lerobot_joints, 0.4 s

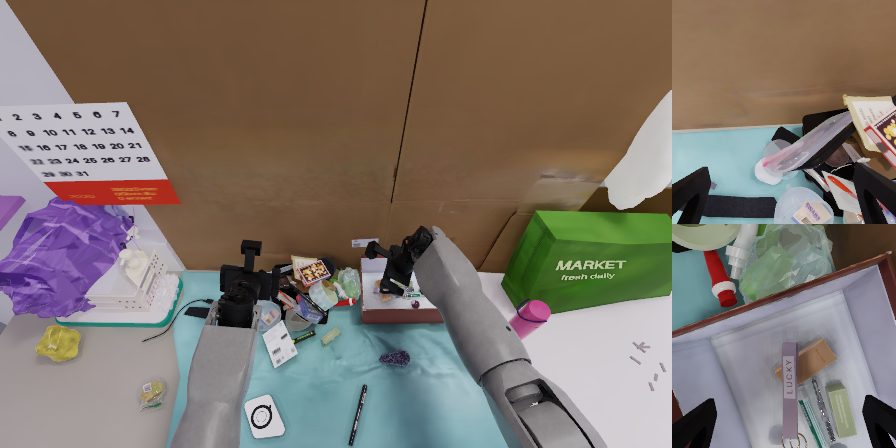R joints -23 -5 18 59 50 -25 68, 641 -79 133, 11 34 -94, 95 -33 -1, 89. L joints -6 8 -1 -99 -1 41 -1, 594 271 246, 79 8 -61, -2 -99 -15, 89. Torso joints -75. Base. Camera 158 60 968, 63 1 -77, 1 -100 -1
{"right_j1.pos": -23.2, "right_j2.pos": -5.1, "right_j3.pos": 17.6, "right_j4.pos": 58.5, "right_j5.pos": 50.3, "right_j6.pos": -24.7, "right_j7.pos": 67.8, "right_grip.pos": 99, "left_j1.pos": -6.3, "left_j2.pos": 7.6, "left_j3.pos": -1.1, "left_j4.pos": -99.0, "left_j5.pos": -1.1, "left_j6.pos": 40.6, "left_j7.pos": -0.8, "left_grip.pos": 99, "t1.pos": -74.8, "forward.pos": 0.0, "left.pos": 0.0, "turn_left.pos": 0.0}

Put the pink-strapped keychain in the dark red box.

{"right_j1.pos": -16.3, "right_j2.pos": -10.8, "right_j3.pos": 21.0, "right_j4.pos": 78.1, "right_j5.pos": 49.8, "right_j6.pos": -33.8, "right_j7.pos": 75.8, "right_grip.pos": 100, "left_j1.pos": -6.3, "left_j2.pos": 7.6, "left_j3.pos": -1.1, "left_j4.pos": -99.0, "left_j5.pos": -1.1, "left_j6.pos": 40.6, "left_j7.pos": -0.8, "left_grip.pos": 100, "t1.pos": -74.8, "forward.pos": 0.0, "left.pos": 0.0, "turn_left.pos": 0.0}
